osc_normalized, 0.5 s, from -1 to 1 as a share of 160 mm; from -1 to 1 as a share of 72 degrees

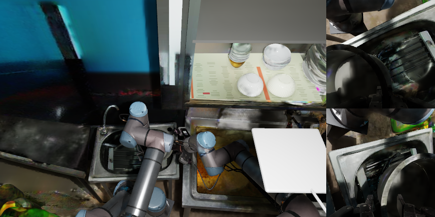R 253 311 164, 5 57 -82, -11 82 56, 44. L 246 461 197, 6 2 -100, 7 100 3, 11. Camera -303 106 1340, 55 24 -80, 37 -93 -2

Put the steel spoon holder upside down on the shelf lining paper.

[-0.001, 0.008, -0.004, 0.001, 0.003, 0.000, 1.00, 0.000, 0.000, 0.000, 0.000, 0.000, 0.000, 1.00]
